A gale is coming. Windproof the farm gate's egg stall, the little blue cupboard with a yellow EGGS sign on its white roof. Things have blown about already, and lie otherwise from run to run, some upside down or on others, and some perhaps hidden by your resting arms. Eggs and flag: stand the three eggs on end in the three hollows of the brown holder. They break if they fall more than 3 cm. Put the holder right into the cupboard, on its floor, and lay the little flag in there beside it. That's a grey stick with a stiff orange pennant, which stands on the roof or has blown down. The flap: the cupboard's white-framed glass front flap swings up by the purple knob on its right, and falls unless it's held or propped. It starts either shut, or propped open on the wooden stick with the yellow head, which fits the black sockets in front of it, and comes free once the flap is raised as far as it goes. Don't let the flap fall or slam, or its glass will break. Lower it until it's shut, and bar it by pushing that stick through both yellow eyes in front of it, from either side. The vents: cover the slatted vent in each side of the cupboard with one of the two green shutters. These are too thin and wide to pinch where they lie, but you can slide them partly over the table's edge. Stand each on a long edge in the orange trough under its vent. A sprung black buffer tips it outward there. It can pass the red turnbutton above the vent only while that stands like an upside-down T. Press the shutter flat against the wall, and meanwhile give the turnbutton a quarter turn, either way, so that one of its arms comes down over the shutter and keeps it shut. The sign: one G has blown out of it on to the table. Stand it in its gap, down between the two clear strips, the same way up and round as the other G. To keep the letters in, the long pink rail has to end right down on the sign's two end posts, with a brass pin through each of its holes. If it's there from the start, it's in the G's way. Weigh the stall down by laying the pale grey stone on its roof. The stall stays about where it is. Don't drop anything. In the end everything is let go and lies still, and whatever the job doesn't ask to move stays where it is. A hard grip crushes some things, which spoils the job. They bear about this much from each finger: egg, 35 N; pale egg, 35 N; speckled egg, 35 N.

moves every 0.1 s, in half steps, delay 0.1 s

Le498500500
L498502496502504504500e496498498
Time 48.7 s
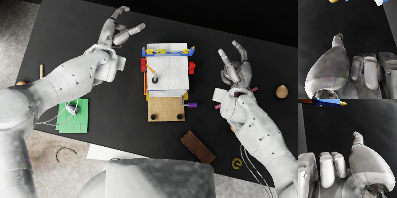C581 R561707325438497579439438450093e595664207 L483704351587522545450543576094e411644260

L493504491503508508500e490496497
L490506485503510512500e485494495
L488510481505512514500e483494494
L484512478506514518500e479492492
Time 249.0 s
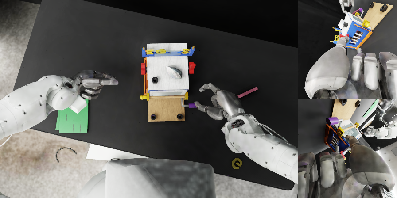C581 R543727286432569525462497407040e602636215 L461721298595529490477589540049e381637237

L456516480530510519500e478502460
L456512482530512519500e480498464
L460506484530512519500e482494466
L467502487528512517500e485492471
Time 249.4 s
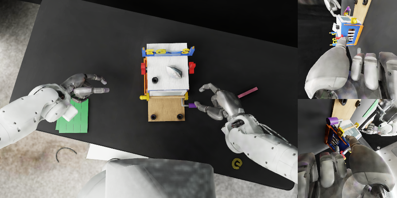C581 R543727286432569525462497407040e602636215 L453723295590544491469575559049e377638230

L473498489522510514500e488492477
L477498490517508512500e490492481
L483498494513506509500e493494487
L492498497509504505500e497496492
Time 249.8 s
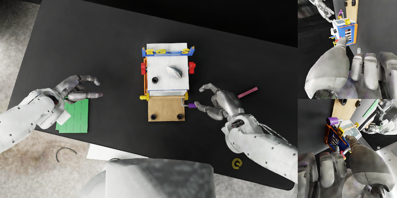C581 R543727286432569525462497407040e602636215 L447723293583556493467558575049e374636224

Le500500498
hold
hold
hold
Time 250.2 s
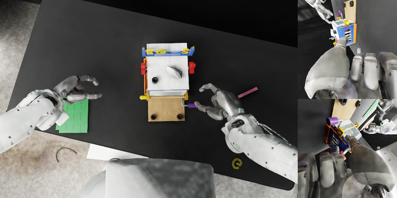C581 R543727286432569525462497407040e602636215 L446723292582557493467555576049e374636223

hold
L498506498502500502500e500504498
L491526493505496510500e501514490
L480548486508490517500e502526480
L470562479513486525500e503536468
L459566474515480529500e503540455
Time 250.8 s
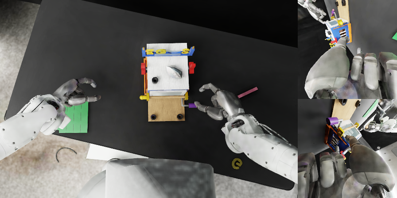C581 R543727286432569525462497407040e602636215 L442730291575566501458547578049e374640220

L448560467517476528500e504540445
L436548462521472528500e503534435
L427536459521470526500e505526431
L425522457521472524500e505518431
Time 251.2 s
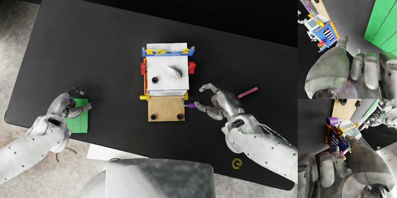C581 R543727286432569525462497407040e602636215 L432740286559578523438525574049e375647209

L431512457518474520500e506510437
L446504463512480515500e505504451
L468500477507488507500e503500472
L487502489502496502500e501500490
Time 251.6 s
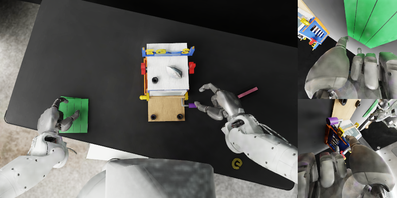C581 R543727286432569525462497407040e602636215 L417742277540581544422504563049e376649196

L498502498
hold
hold
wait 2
L500502498500498500460
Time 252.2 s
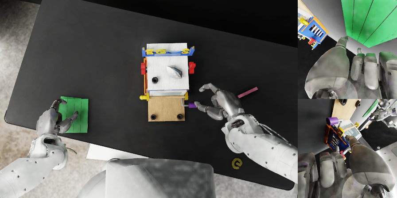C581 R543727286432569525462497407040e602636215 L416743277539581544422504562049e376649195

L500506498500498500460
L500506500500500500487
L500506500e515518470
L500506500e518522464
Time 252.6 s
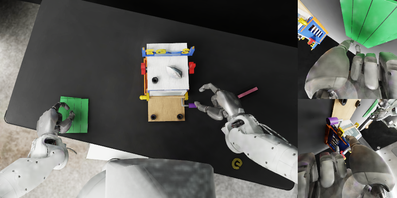C581 R543727286432569525462497407040e602636215 L416743277539581545422503562009e377650195

L501510494
L500506500
L500506500
L502506500e514516478
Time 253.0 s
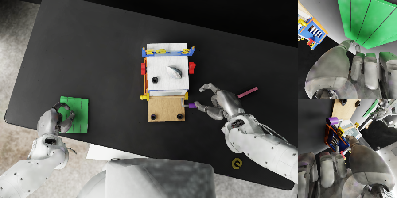C581 R543727286432569525462497407040e602636215 L415745277539581545421503562009e379653190

L502506500e517518474
L500508496
L500506498
L500506500
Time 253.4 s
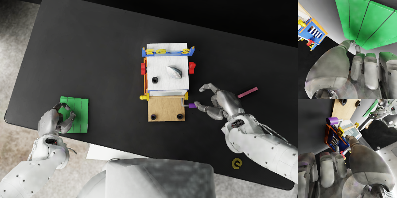C581 R543727286432569525462497407040e602636215 L416746277539581545421504562009e381656187

L502506500e513514487
L502506500e514514484
L500508498
L500506500
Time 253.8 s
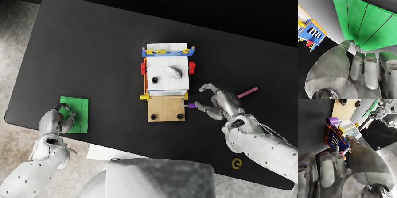C581 R543727286432569525462497407040e602636215 L416748277539581545421504562009e383658185

L502506500
L502506498
L500506500
L500506500e513512489
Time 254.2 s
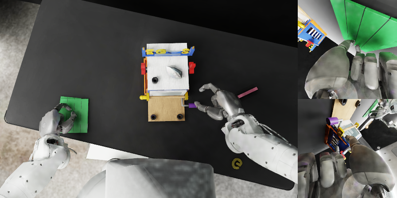C581 R543727286432569525462497407040e602636215 L415749277539581545421504562009e384659185

L502504500e513512487
L502506498
L500504500
L500504500
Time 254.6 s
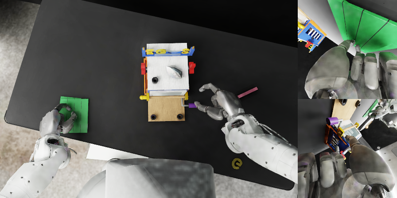C581 R543727286432569525462497407040e602636215 L415750277539581545421504562009e386660184

L500506500
L500500500
L500500500
hold
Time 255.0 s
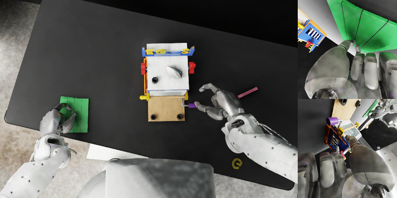C581 R543727286432569525462497407040e602636215 L416750277539581545422503562009e386661184

hold
L500502496
L501504494
L503504490
L505504487
L505506487
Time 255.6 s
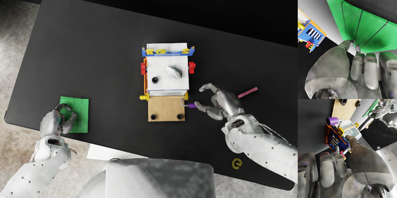C581 R543727286432569525462497407040e602636215 L416750276539580545421503562009e386661183

L503506488
L503506486
L505506485
L505506485
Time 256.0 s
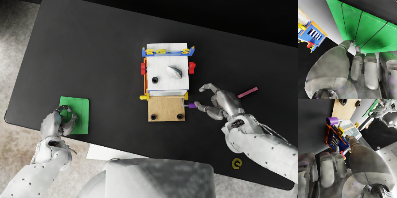C581 R543727286432569525462497407040e602636215 L416750275539580546421503562009e386660183

L503506486e509504485
L503506488e510504483
L505506487
L503506488
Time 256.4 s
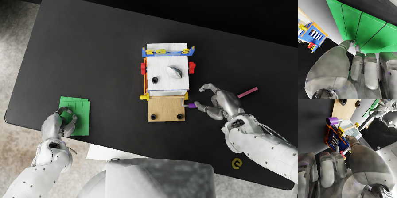C581 R543727286432569525462497407040e602636215 L417750273539580546421502562009e388661180

L501506488
L503506488
L503506488
L503506488
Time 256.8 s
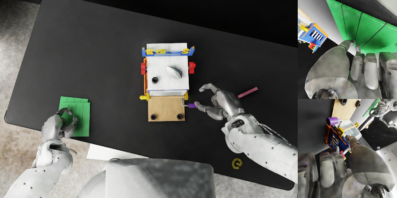C581 R543727286432569525462497407040e602636215 L417750272539580546421503562009e388661179

L503506488
L503506488
L503506488e509504487
L503506488e511504485
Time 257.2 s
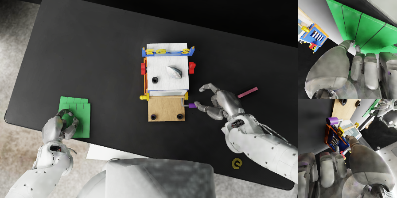C581 R543727286432569525462497407040e602636215 L418750271539580546421502562009e388660179

L501506490
L501506492
L501506494
L499506494
L499506494
L501506494
L501506494
L499506494
L499506494
L505508485
L508512475
